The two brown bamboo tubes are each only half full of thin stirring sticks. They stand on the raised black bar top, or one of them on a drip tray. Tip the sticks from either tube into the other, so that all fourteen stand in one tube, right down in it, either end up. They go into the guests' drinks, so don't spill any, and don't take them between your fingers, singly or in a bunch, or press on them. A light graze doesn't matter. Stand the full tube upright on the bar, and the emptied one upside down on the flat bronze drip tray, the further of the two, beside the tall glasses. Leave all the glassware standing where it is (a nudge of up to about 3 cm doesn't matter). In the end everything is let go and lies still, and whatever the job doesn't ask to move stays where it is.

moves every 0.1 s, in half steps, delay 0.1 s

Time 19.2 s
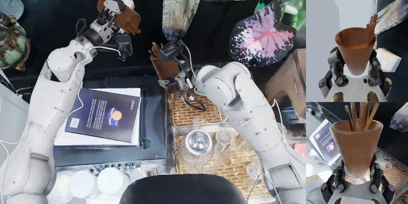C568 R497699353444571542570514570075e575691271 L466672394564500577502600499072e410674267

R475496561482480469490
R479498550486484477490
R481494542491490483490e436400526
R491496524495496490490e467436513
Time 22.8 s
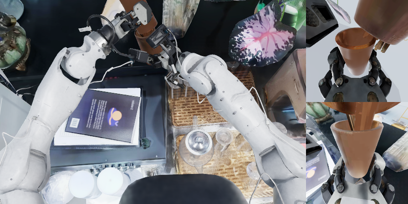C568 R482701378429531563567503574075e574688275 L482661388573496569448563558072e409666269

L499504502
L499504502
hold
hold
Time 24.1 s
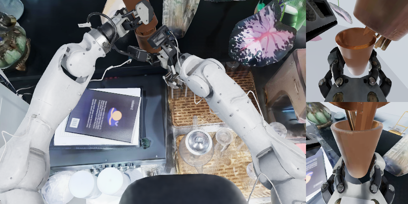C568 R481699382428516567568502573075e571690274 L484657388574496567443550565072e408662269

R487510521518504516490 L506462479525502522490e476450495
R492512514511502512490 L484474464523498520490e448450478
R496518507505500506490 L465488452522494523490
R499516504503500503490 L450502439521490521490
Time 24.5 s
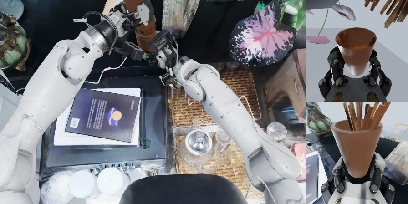C568 R479700385428503569569501572075e567692273 L481651381573496568436528571072e401655265

R498516501 L443506433519490518490
R498518499501500502490 L444538431518490518490e429472437
R498516499 L445568433516490517490e444444443
R498518499 L454598444511492518490
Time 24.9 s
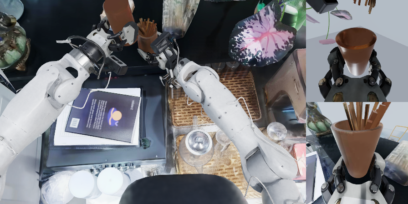C568 R480704386428501569569502572075e565693273 L469660367568494573427508568072e388649255

R498514499502498501490 L463608457510492516490
R498510499 L480610475503496509490
R500510500 L493608489
R498504499 L498578499
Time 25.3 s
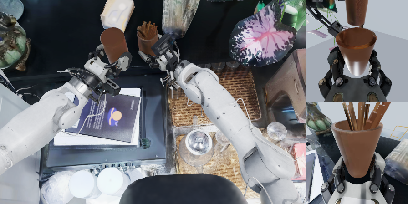C568 R480705386428500569569501572075e564693273 L465677362566494575425502566072e387644254

L498560499
L498528501e514494515
L498510501e510490509
hold
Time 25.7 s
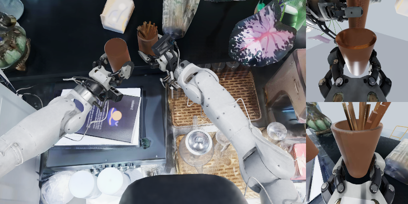C568 R479706386427500569569501572075e564693273 L465686362566496575425502566072e390645257

hold
hold
hold
R500500500499500502535
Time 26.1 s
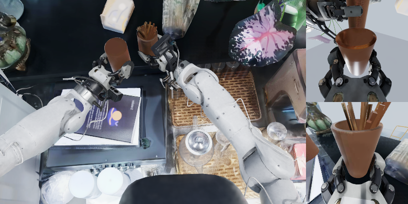C568 R479706386427500569569501573075e564693273 L465685362566496575425502566072e390645257

R500500500499500502535
R500502500500500500528
R502502501500502500510
hold
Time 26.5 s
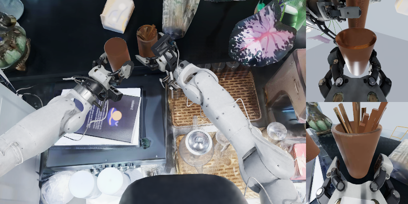C568 R479705386428499569569501572107e564693273 L465685362566496575425502566072e390645257

hold
R504506501
R504506501
R517500486
R531496472499500498500
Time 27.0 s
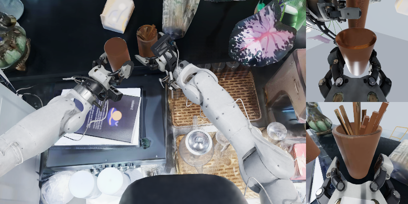C568 R480704384428499569569501573108e570694271 L465685362566496575425502566072e390645257

R545474449494500494500
R552450432490500491500
R536422421486496483500
R522414421480496477500
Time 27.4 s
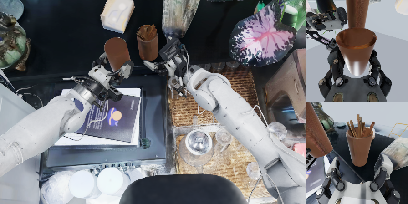C568 R489698372428512569569502572108e582695269 L465685362566496575425502566072e390645257

R497406422477496472500
R478410427474496467500
R455420436474496467500
R437428445474496467500
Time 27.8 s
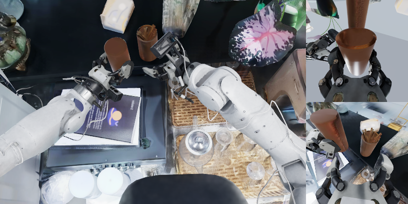C568 R486682358434542562569501573108e583683273 L465685362566496575425502566072e390645257

R412436465474496467500
R398436490478496470500
R402462520485498481500e370412528
R415488545491500489500
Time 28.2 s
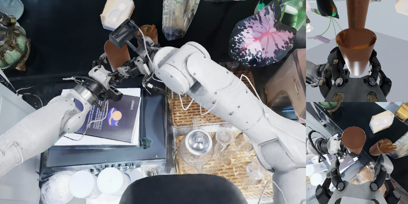C568 R466671354442563551566500575108e564667282 L465685362566496575425502566072e390645257

R447516543494502494500
R469520528
R491516516501502498460
R500508506501500498460
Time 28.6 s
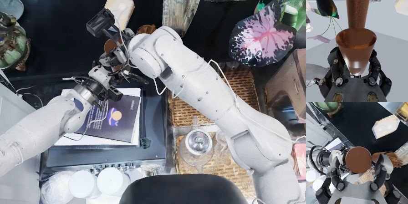C568 R459675361444566550567500574087e551660283 L465685362566496575425502566072e390645257

R500500500500500500460
R502500501498500499460
R500500500498500499460
R501500498500500500460
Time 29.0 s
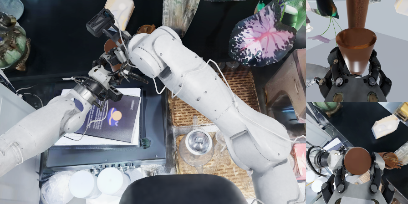C568 R459675361444566550567500574073e551660282 L465685362566496575425502566072e390645257

R501500498500500500460
hold
hold
hold
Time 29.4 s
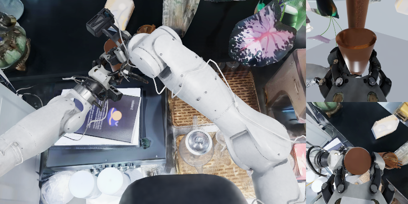C568 R459675361444566550567500574073e551660283 L465685362566496575425502566072e390644257

hold
L501502498500500500537
L501502498500500500537
L500502500500500500530
L500502500500500500511
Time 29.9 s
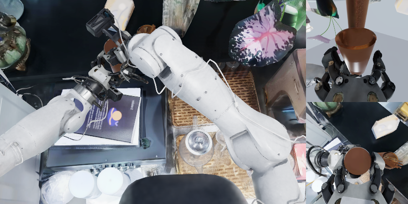C568 R459675361444566550567500574073e551660283 L465685362566496575425502566106e390644257

hold
hold
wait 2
L491500489
L481500480
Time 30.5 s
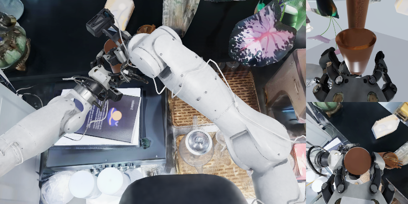C568 R459675361444566550567500574073e552661283 L464685361566496575425502566108e389644256

R520506498 L467502465
R539512495 L458504452e480468471
R569532487500504500490 L456504451e483462472
R587546474500506500490 L460504454
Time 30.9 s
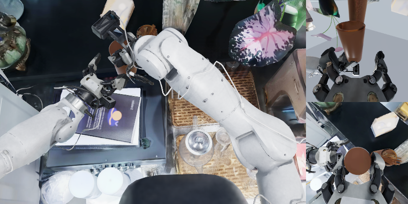C568 R466678359445566551567500574073e560665282 L457686353566495575425502566108e386641251

R598558465500508500490 L473502471
R603560464500510500490 L488502486
R607560464500512500490 L497498495e517474512
R609556464500514500490 Le524468518
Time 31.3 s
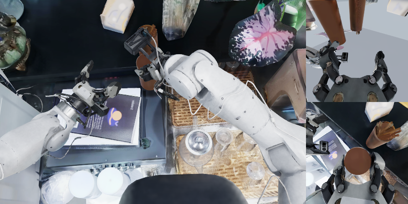C568 R490691351449566555574500568073e582677276 L453686349566495575425502566108e385636249

R607558465500516500490 L503502497
R605560469500516500490
R604566473500514500490 Le521480515
R606570480500516500490 Le528474519
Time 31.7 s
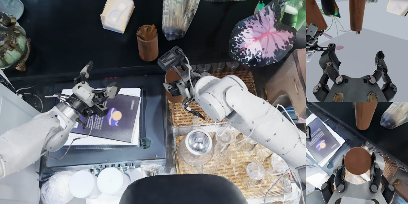C568 R509702346455566560580500560073e598684266 L453686349565495575425502566108e388633251

R605574486500516500490
R603578491500514500490
R601582499500512500490 Le524480516
R599584505498512499490 Le532474520
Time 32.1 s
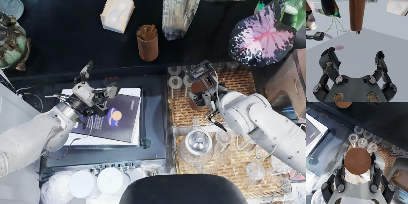C568 R529717345461565565585500552073e611688253 L453686349565495575425502566108e391630254

R586582512498510499490
R577582515498508499490
R549564511498506499490
R527548506 Le528482517
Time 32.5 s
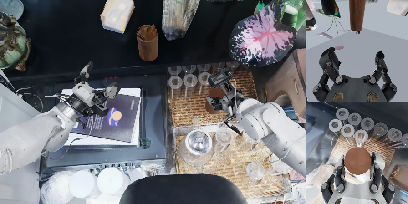C568 R544733347465566566588500547073e616689245 L453686349566495575425502566108e396626256

R508530502 Le534478519
R504524501e494516492 L502502499
R500512500e495514494
hold
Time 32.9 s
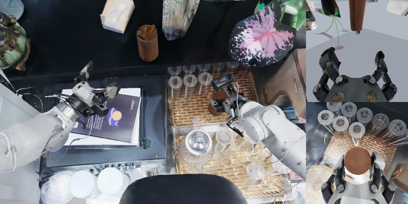C568 R545737347465567566588500547073e616690244 L453686349566496575425502566108e398625258

hold
hold
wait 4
R499500502502500501536
R499500502502500501536
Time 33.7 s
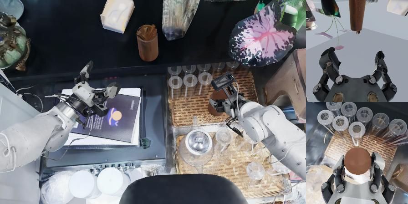C568 R545737348465566566588500547087e616691243 L453686349566496575425502566108e398624258

R500500500500500500530
R501502498498500499511
hold
hold
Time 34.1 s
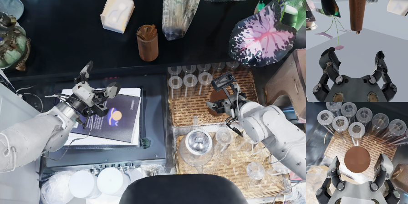C568 R545737348465566566588500547107e616691243 L453686349566496575425502566108e398624258

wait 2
R508488488
R514474475
R525456459
R529448444
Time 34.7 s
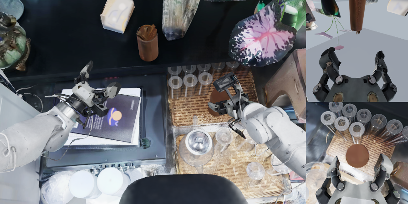C568 R547732343464566566588500547107e620687240 L453686349566496575425502566108e398624258

R527454452
R522466463
R513484479
R506496494
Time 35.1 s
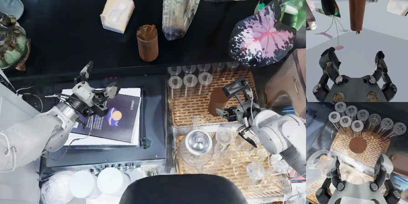C568 R552724336465566566588500547107e625681234 L453686349566496575425502566108e398624258

hold
hold
hold
hold
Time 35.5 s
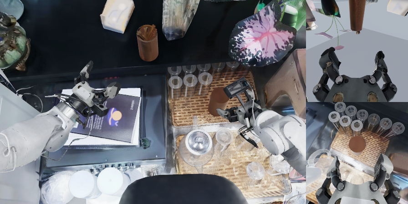C568 R552724336465566566588500547107e626681234 L453686349566496575425502566108e398624258

hold
hold
hold
hold
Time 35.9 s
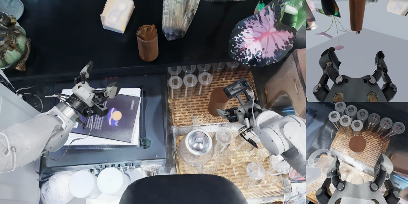C568 R552724336465566566588500547107e626681234 L453686349566496575425502566108e398624258

hold
hold
hold
hold
